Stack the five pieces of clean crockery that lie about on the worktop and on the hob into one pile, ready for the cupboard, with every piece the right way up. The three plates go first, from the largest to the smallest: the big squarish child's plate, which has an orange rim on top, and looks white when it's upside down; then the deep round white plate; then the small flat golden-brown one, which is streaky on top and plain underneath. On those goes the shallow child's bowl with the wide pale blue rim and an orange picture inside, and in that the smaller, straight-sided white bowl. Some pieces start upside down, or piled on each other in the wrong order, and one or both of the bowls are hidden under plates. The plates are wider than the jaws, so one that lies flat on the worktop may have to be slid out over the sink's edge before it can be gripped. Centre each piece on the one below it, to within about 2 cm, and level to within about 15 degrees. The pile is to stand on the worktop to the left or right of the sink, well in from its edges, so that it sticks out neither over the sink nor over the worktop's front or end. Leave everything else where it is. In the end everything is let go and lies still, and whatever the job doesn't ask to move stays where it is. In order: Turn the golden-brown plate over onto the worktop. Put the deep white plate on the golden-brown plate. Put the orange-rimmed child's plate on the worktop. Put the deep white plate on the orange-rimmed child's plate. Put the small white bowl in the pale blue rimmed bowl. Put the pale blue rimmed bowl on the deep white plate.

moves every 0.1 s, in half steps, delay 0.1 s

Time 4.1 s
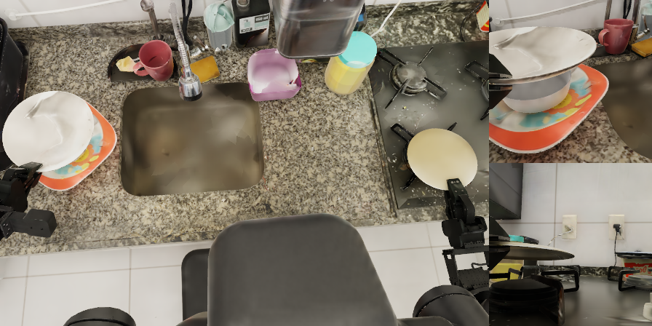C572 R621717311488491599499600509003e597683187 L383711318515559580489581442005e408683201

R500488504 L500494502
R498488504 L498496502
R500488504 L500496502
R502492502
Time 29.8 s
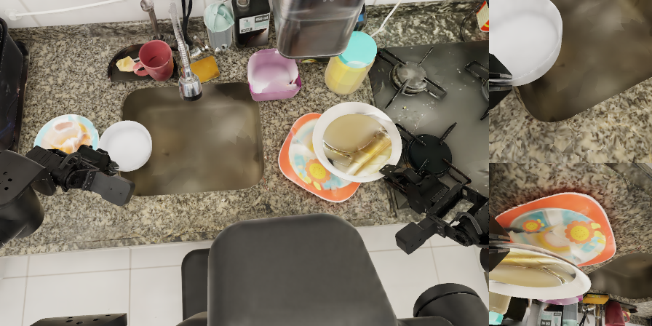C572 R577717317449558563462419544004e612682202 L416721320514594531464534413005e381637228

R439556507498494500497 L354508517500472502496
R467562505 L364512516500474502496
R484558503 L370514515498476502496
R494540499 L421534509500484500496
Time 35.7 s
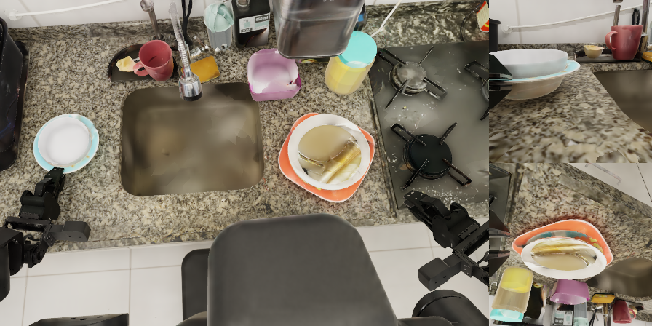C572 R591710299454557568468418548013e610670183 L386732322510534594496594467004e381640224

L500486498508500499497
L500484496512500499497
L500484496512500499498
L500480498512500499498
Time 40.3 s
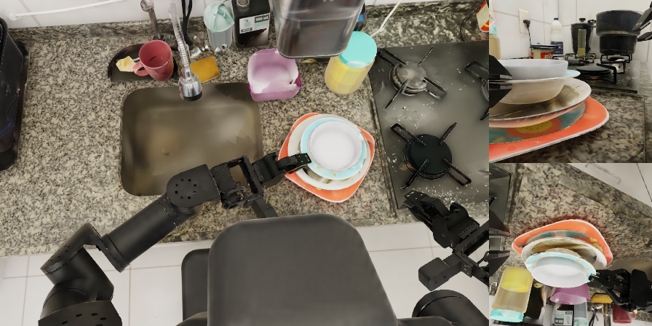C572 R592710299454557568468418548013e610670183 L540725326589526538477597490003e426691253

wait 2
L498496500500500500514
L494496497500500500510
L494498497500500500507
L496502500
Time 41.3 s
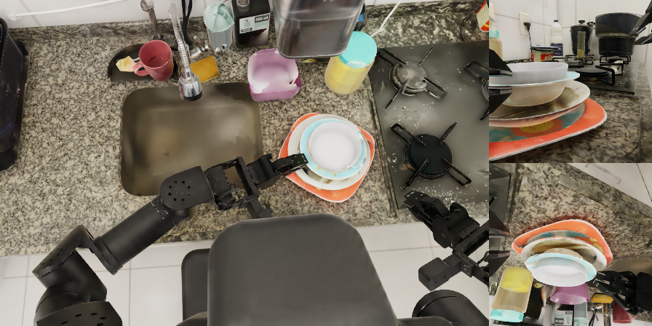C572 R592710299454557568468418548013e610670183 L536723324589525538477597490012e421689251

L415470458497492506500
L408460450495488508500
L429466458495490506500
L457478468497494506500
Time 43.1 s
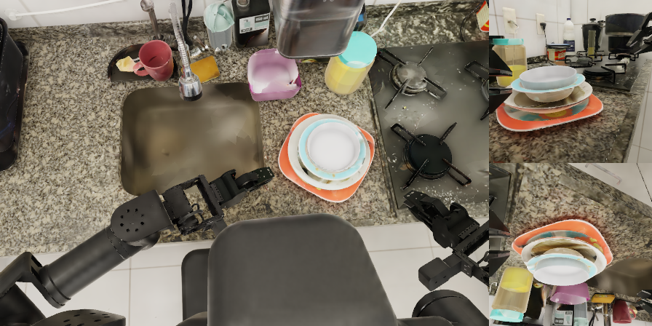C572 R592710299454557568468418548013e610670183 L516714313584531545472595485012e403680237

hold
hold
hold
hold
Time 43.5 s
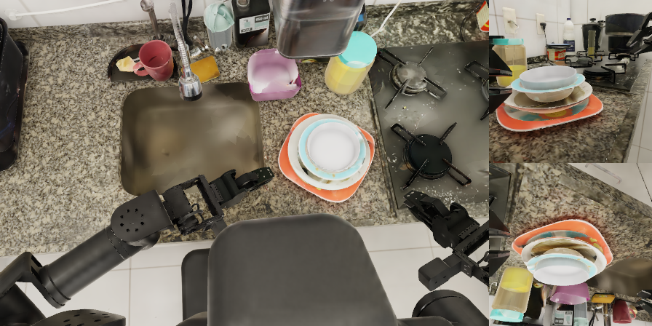C572 R592710299454557568468418548013e610670183 L516714313584531545472595485012e403680237

done
